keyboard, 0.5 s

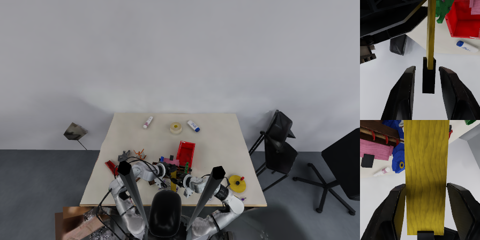R -21 811 290, -70 58 42, -68 -35 -65, 39. L -26 762 323, 64 63 44, -72 31 62, 26. Camera 1061, 1 76 65, 100 -1 0

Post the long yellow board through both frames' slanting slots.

R> x39 L> d1 f1 w1 x26
